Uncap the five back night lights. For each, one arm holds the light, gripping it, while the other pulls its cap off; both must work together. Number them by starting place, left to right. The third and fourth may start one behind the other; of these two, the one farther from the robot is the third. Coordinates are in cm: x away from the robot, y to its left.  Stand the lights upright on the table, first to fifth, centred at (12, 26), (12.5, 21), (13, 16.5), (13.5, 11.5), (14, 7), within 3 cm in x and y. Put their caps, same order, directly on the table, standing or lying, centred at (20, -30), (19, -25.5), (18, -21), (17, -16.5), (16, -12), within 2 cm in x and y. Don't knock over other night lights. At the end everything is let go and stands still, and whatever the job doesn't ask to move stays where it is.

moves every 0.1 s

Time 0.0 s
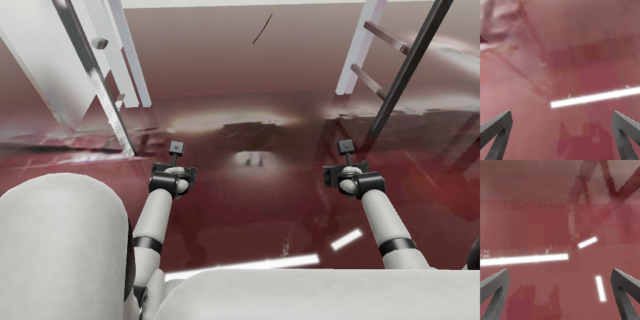C546 R587652386513565575598480501090e575600268 L445654385487566574598519500089e456600268

R500493500e500493500 L500493500e500493500
R498487499e499486500 L501485500e500486500
R497481500e500481500 L501480500e500481500
R497481500e500480500 L502478501e500480500
R498480500e499479500 L501477501e500479500
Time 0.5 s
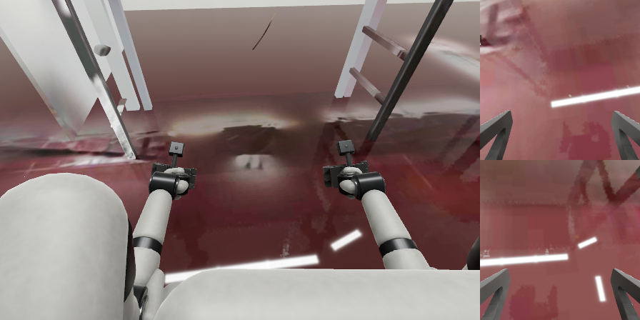C546 R588659387513565575598480500090e576608270 L446662386487567573598519500089e457608270

R499479500e499479500 L501476501e500478500
R497479499e499479500 L501476501e500478500
R497480499e500478500 L501476501e500478500
R498480499e500478500 L502476501e500478500
R498480499e499479500 L502476501e500478500
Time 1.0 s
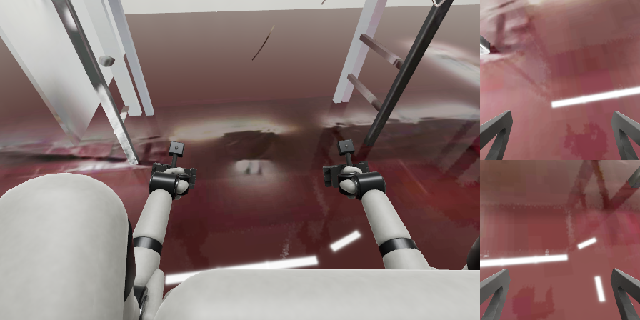C546 R583656388513565575598480500090e571605270 L441659387487567574598519500089e451605270

R498480499e499479500 L501476501e500478500
R498480499e499479500 L501476501e500478500
R498480499e500479500 L501477501e500478500
R497480499e500479500 L501477501e500478500
R497480499e499479500 L501477500e500478500
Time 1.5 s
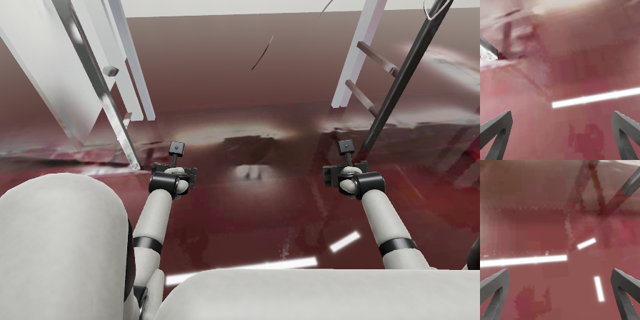C546 R589653387513565575598480501090e577602270 L447656386487566574598519500089e458602269

R498480499e499478500 L501477500e500478500
R497480499e499478500 L501477501e500478500
R497480499e500479500 L501477501e500478500
R498480499e499479500 L501478500e500479500
R499480499e499479500 L501478500e500478500
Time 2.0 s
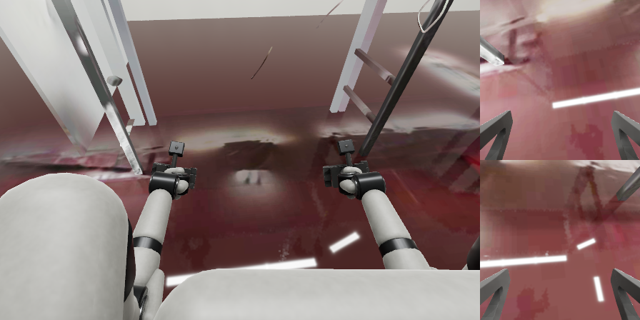C546 R591655390514565575598480499090e578603272 L449657390488566574598519499089e459604273

R497480499e499478500 L501477501e500478500
R497480499e500478500 L501477500e500478500
R497480499e499479500 L501478500e500478500
R498480499e499479500 L501477501e500478500
R498480499e500479500 L501477501e500478500
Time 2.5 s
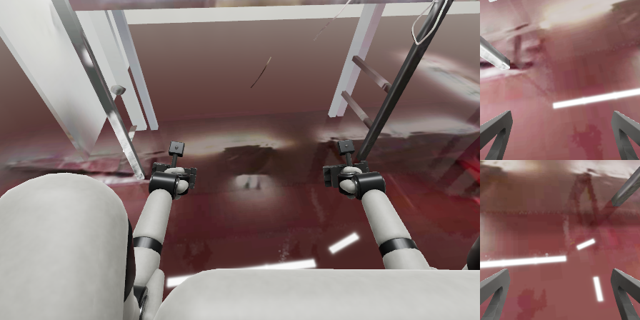C546 R589652387513565575598480500090e577601270 L447655387488566574598519499089e457601270

R498480499e500479500 L501478500e500478500
R498480499e499479500 L501478500e500478500
R497480499e499479500 L501477500e500478500
R497480499e499479500 L501477500e500478500
R497480499e500479500 L501477501e500478500
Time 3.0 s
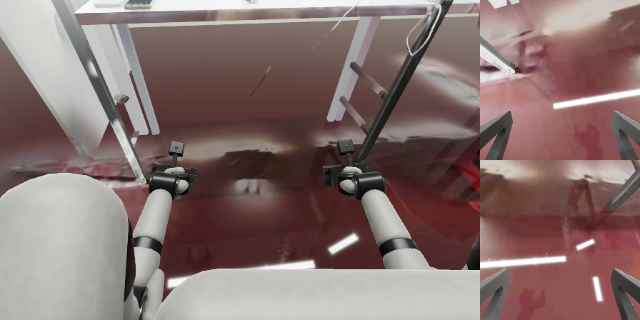C546 R588655386513565575598480501090e577603268 L446657384487566574598519500089e457604267

R497480499e500479500 L501478500e500478500
R498480499e499479500 L501478500e500478500
R498480499e499478500 L501478500e500478500
R497480499e499479500 L501477500e500478500
R498480499e500479500 L501478500e500478500
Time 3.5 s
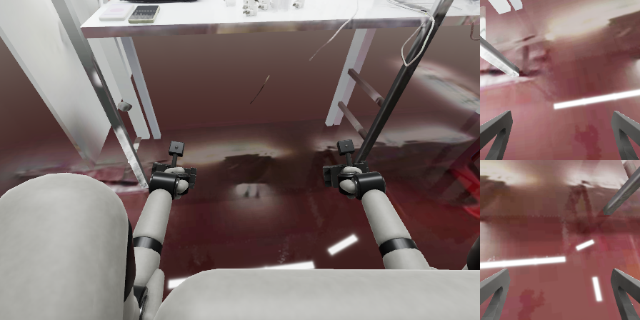C546 R588654382515565575598480498090e574602264 L446656384489566574598519498089e454602267

R498480499e500479500 L501478500e500478500
R497480499e499479500 L501478500e500478500
R498480499e499479500 L501478500e500478500
R498480499e499479500 L501478500e500478500
R497480500e500479500 L500478500e500478500
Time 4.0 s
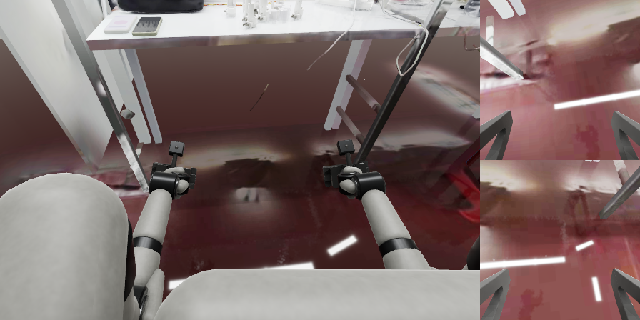C546 R587656385513565575598480500090e574604268 L445658385488566574598519499089e455604268

R497479500e500478500 L500478500e500478500
R498480499e499479500 L500477500e500478500
R498479499e499479500 L500477500e500478500
R497480499e499479500 L500477500e500478500
R497480499e500479500 L500478500e500478500
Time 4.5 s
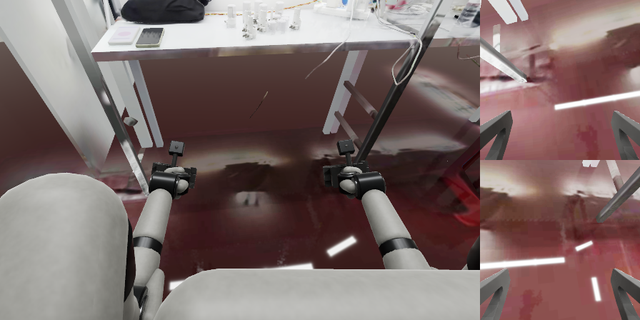C546 R587652388513564575598480500090e575601270 L446654388488566574598519499089e455601271

R497480499e500479500 L500478500e500478500
R498480499e499479500 L500479500e500478500
R498480499e499479500 L500479500e500478500
R497480499e499478500 L500479500e500478500
R497480499e500478500 L499479500e500478500
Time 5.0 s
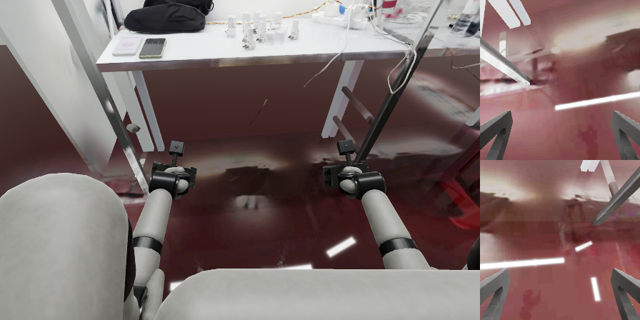C547 R588654386512564575598480501090e578603268 L446656383487566574598519501089e458603266

R498480499e500478500 L500478500e500478500
R498480499e499479500 L500478500e500478500
R499480499e499479500 L500479500e500478500
R498480499e499479500 L499479500e500478500
R497480499e500479500 L499479500e500478500
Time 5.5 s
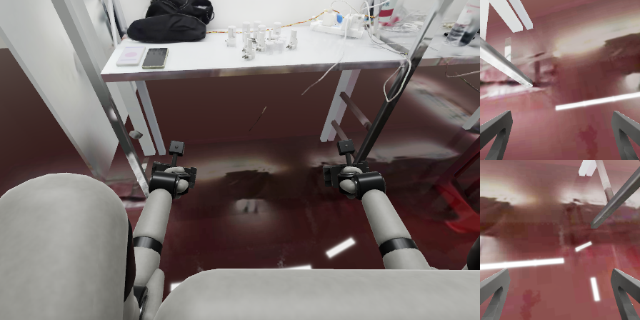C546 R588656384514564575598480499090e575605266 L447658385488566574598519499089e456605268

R497480499e500479500 L500479500e500478500
R498480499e499479500 L500479500e500478500
R498486499e499484500 L500484500e500484500
R497493499e499491500 L499491500e500491500
R498499499e499496500 L499497500e500496500
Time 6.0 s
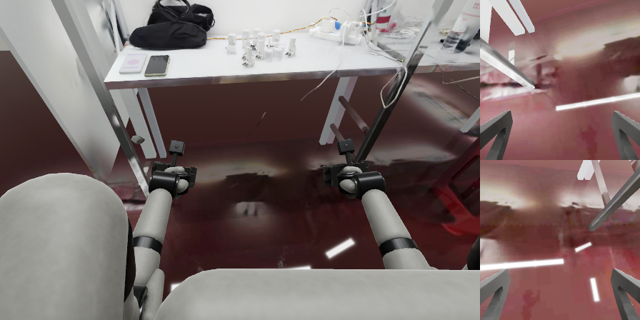C546 R584654390513564576598480501090e573604272 L442657389487566574598519500089e453604272

R498501498e499498500 Le500497500
R498501498e499498500 Le500498500
Re499498500 Le500498500
hold
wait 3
R500492500e500492500 L501492499e500492500
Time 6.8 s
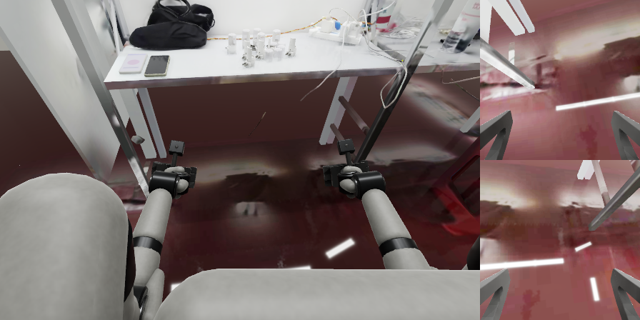C546 R584654390513565575598480501090e573603272 L442656389487566574598519500089e453603272

R500485500e500485500 L501485500e500485500
R500480500e500480500 L500480500e500480500
R500479500e500478500 L500478500e500479500
R500478500e500478500 L500478500e500478500
R500478500e500478500 L500478500e500478500
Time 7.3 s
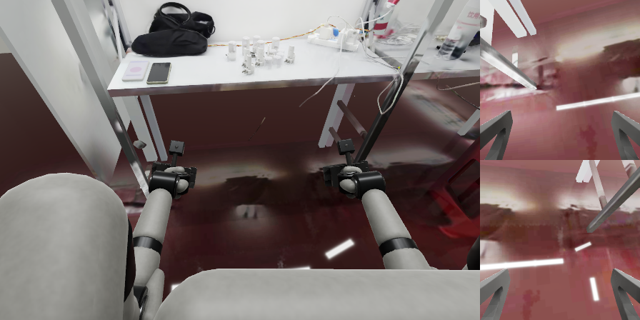C546 R588655383514565575598480500090e576604265 L447657383488566574598519499089e456604266

R500479500e500478500 L500478500e500478500
R500479500e500478500 L500478500e500478500
R500479500e500478500 L500478500e500478500
R500479500e500479500 L500478500e500478500
R500479500e500479500 L500478500e500479500
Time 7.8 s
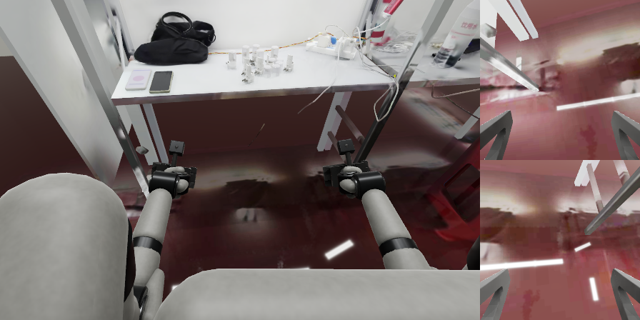C546 R586654386514565575598480500090e573603268 L444656387488566574598519499089e454603269

R500479500e500479500 L500478500e500478500
R500479500e500478500 L500478501e500478500
R500479500e500478500 L500478500e500478500
R500479499e500478500 L500477500e500478500
R500479500e500478500 L500477501e500478500
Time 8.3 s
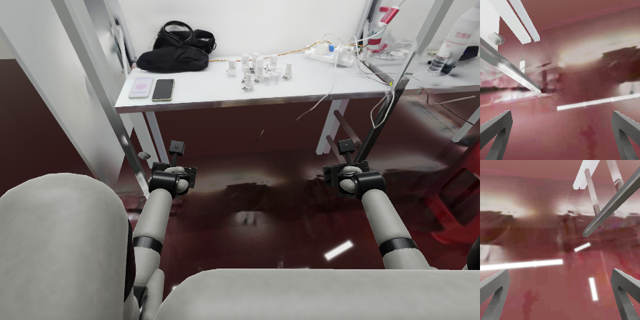C546 R588653388513565575598480500090e576602271 L446655388487566574598519500089e457602271

R500479500e500478500 L500478500e500478500
R500478500e500479500 L500478500e500478500
R500478500e500479500 L500478500e500478500
R500479500e500478500 L500478500e500478500
R500479500e500478500 L500478500e500478500
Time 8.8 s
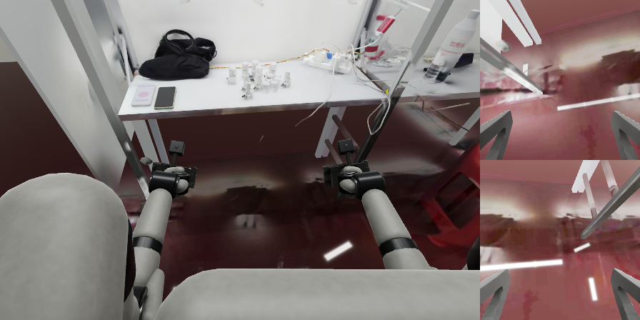C546 R589653386513565575598480501090e578602268 L447655385487566574598519500089e458602268

R500479500e500478500 L500478500e500478500
R500479500e500479500 L500478500e500478500
R500478500e500479500 L500478500e500478500
R500478500e500479500 L500478501e500478500
R500479499e500478500 L500478500e500478500
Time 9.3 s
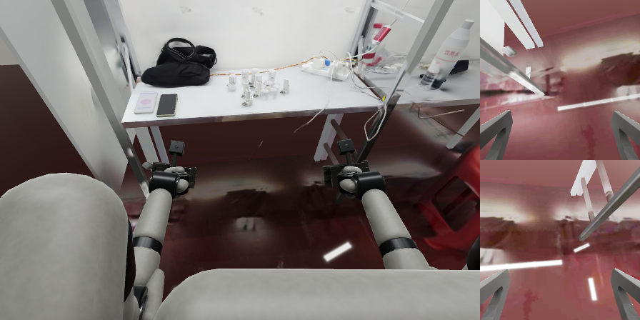C546 R587653386514565575598480500090e575602269 L445656387488566574598519499089e455603269

R500479500e500478500 L500477500e500478500
R500479500e500478500 L500477500e500478500
R500479500e500479500 L500478500e500478500
R500479500e500479500 L500478500e500478500
R500478500e500478500 L500478501e500478500
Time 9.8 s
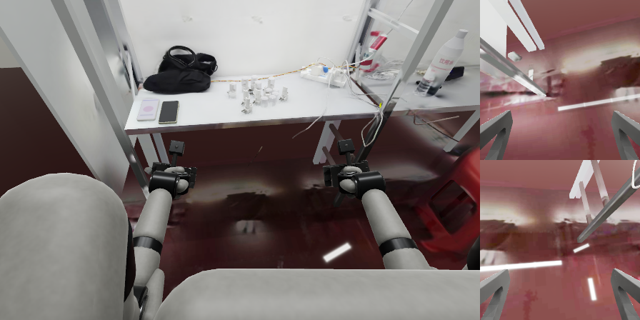C546 R585655387513565575598480500090e573604269 L443657387488566574598519499089e454604269

R500478500e500478500 L500478500e500478500
R500479500e500478500 L500477500e500478500
R500479499e500479500 L500478500e500478500
R500479500e500479500 L500478500e500478500
R500479500e500478500 L500478500e500478500
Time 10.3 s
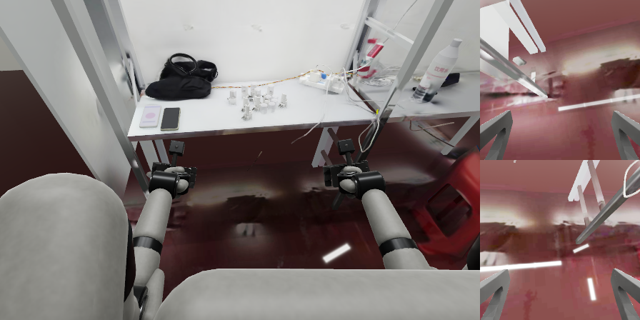C546 R590653389514565575598480499090e577603271 L448655390488566574598519499089e457603272

R500483500e500482500 L500482500e500482500
R500490500e500490500 L500489500e500489500
R500496499e499495500 L500495500e500495500
Re499496500 Le501496500
Re499496500 Le501496500
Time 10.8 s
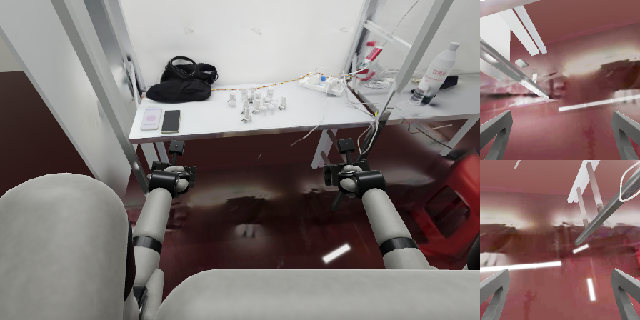C546 R589653387514564575598479500090e577603269 L447655387488566574598519499089e455603269

Re499496501 Le501496500
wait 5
R491490495498494501500 L508491491501509497500
R483480490495489502500 L517483483503517494500
R472468484493482503500 L520480475503523493500
R466463479491477503500 L522482471503526493500
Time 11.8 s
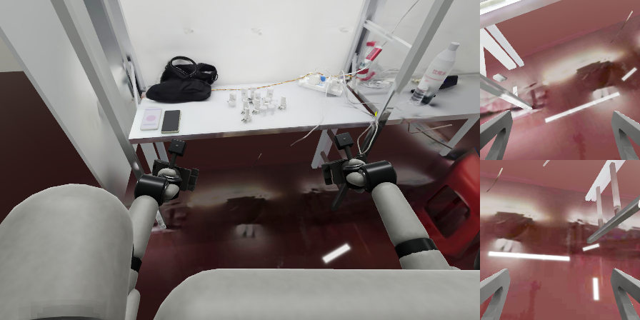C546 R580644382498571571597484520090e584600266 L455648381514563577596511474089e446603260

R465459478491475502500 L521478471504527493500
R467460477490476502500 L518476472504526493500
R466457479491476503500 L520475472504526493500
R466457480491476503500 L522476471504526492500
R473465483492480502500 L521476471504526492500
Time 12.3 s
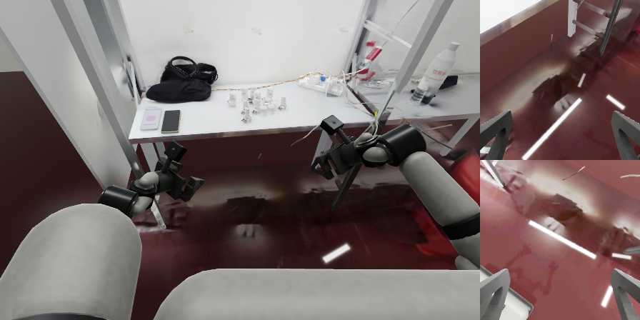C546 R562624370467580549580496560090e601587268 L467635367557552564574501433089e432596248

R480470487494484501500 L522476471504527493500
R490484493497492500500 L520477474504524493500
R496494498 L518477477503522494500
L509487487502512497500
R499501499 L500495497501504500500
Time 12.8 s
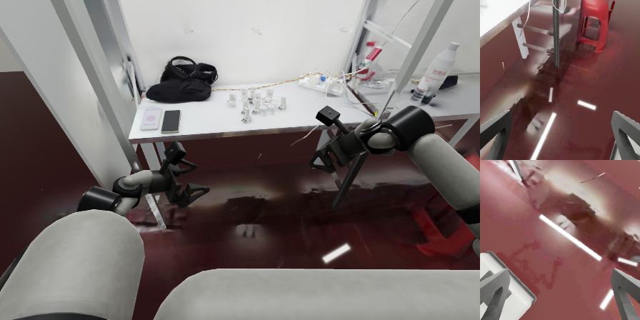C546 R556618368461582542573499569090e604581271 L474626356579542544550499413089e425592244

L498498500
L499498500
L499497501
L498498501
L499498500
L498499500
L499499501
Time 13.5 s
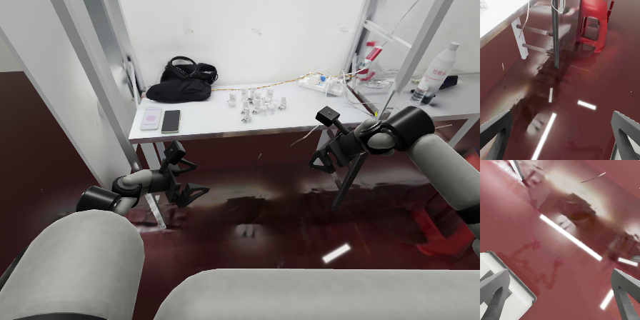C546 R555618368461582542572499569090e604581272 L474626355579542544549499413089e425591244

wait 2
B505499502
B510499503
B514498504
B518497505
B519497505
B519496504
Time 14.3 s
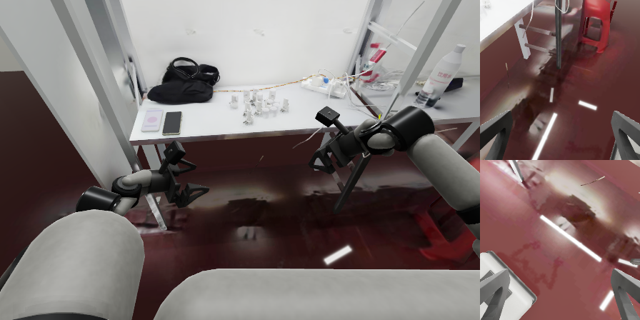C546 R557620368461582542573499568090e604582271 L475627356580542543548499412089e426593245

B519496504
B519496504
B519496504
B519496505
B519496505
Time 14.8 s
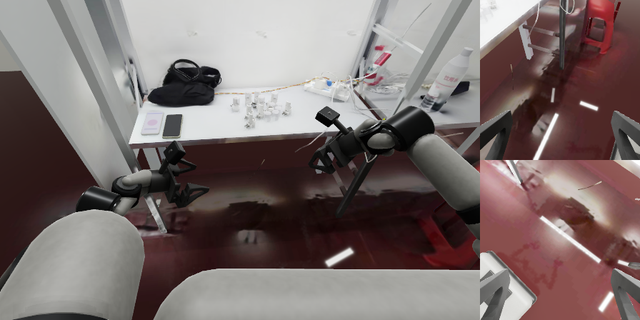C546 R556619368462582543573499568090e603581271 L474627357580542543548499412089e424592246

B519496505
B519496504
B519496504
B519496504
B519496504
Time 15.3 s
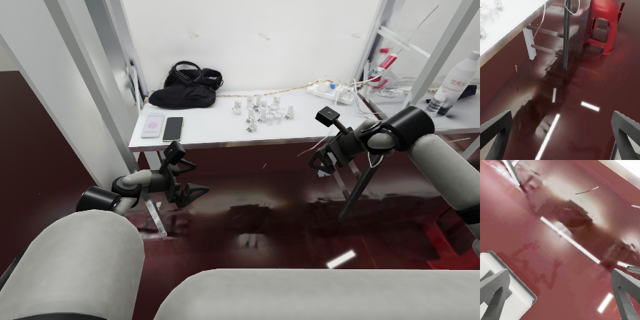C546 R556620367461582542573499568090e603582270 L474627355580542543548499412089e425593244

B519496505
B518496505
B518496504
B518496504
B519496504
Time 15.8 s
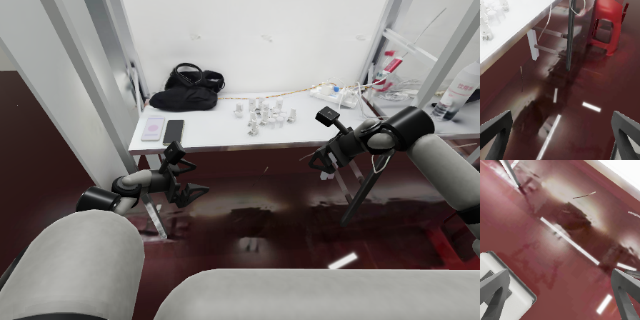C545 R556618369461582542572499569090e605581273 L474626357579542544549499413089e426592246

B519496504
B519496504
B519496505
B519496505
B519496505
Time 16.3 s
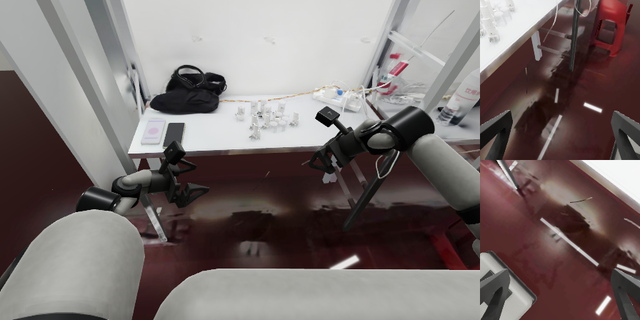C546 R556620368461582542573499569090e603582271 L474628356580542543548499412089e425593245

B519496504
B519496504
B519496504
B519496504
B519496504
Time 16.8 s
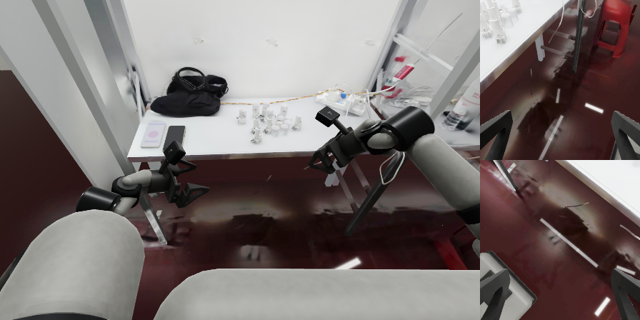C546 R557615365461582542573499569090e605577269 L475623353580542543548499412089e426588242

B519496504
B519496505
B519496505
B519496504
B519496504
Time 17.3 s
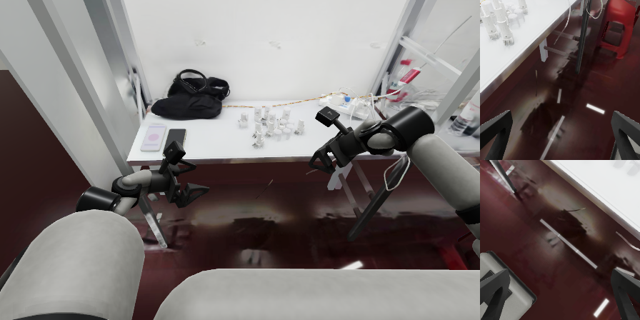C546 R560615364461582542573499568090e607578267 L478623352580542543548499412089e429588241

B519496504
B519496505
B518496505
B518496504
B518496504
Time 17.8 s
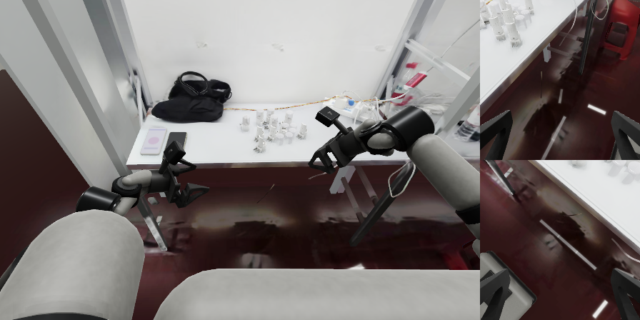C546 R555618368462582542573499568090e602580271 L473626357580542543548499412089e423591246

B519496504
B519496504
B519496505
B519496505
B519496505
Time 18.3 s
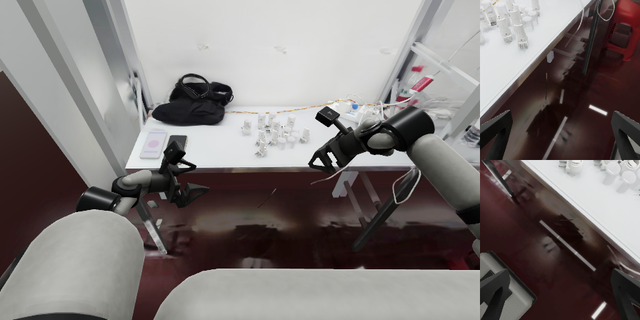C546 R558619366461582542573499569090e605581270 L476626355580542543548499412089e427592244

B519496504
B519496504
B519496504
B519496504
B519496504
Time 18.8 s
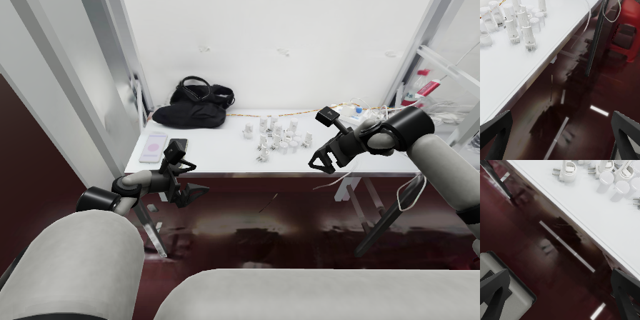C546 R554619368461582542573499569090e602582272 L472627356579542544549499413089e423592245

B519496505
B519496505
B518496505
B518496504
B518496504
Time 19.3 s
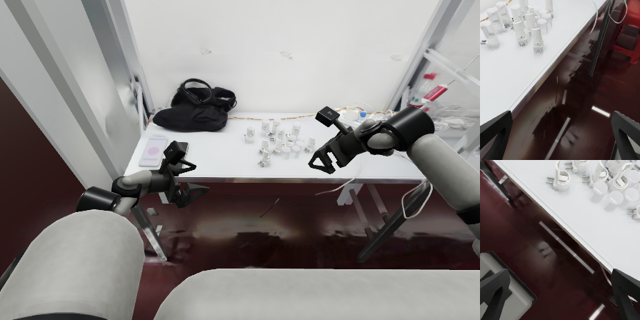C545 R557617370462582543573499568090e604579273 L475625359580542543548499412089e425590248

B519496504
B519496504
B519496504
B519496505
B519496505
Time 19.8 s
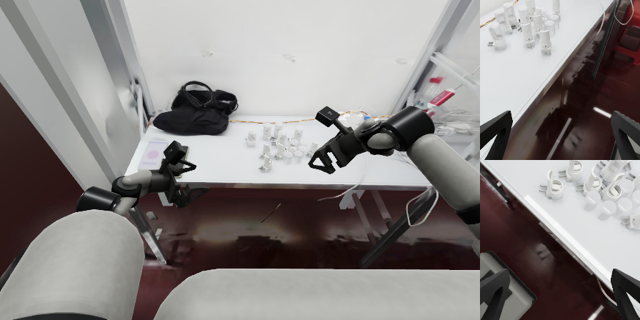C546 R557619368461582542572499569090e606582272 L475627355579542544549499413089e427592244

B519496505
B519496504
B519496504
B518496504
B518496504
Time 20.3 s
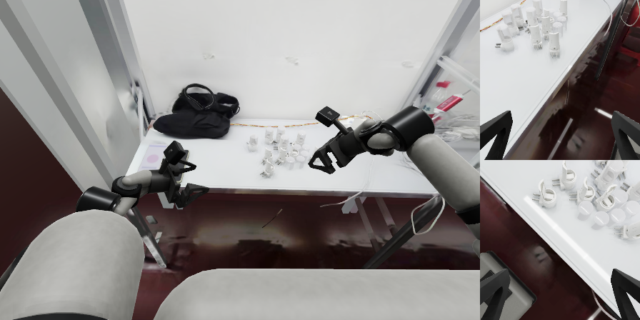C546 R557619370461582542572499569090e605581274 L475627357579542544549499413089e427592245

B518496504
B519496505
B519496505
B519496504
B519496504
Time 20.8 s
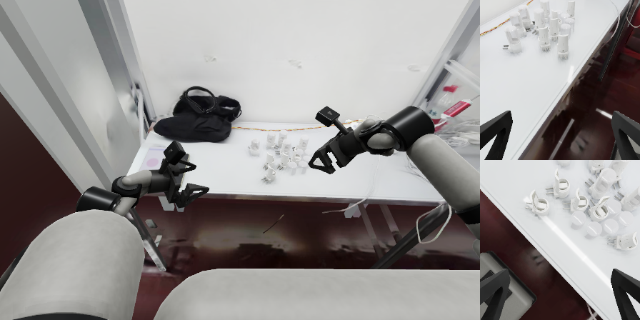C546 R554622369461582542573499568090e601584272 L472630357580542543548499412089e423595246

B519496504
B519496504
B519496505
B519496505
B518496504
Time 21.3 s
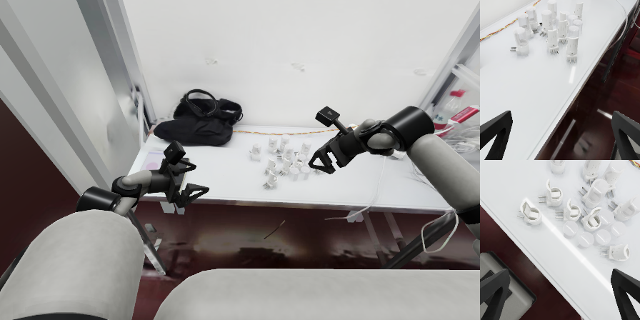C545 R557618369461582542572499569090e606581273 L476626357579542544549499413089e427591245

B518496504
B518496504
B519496504
B519496505
B519496505
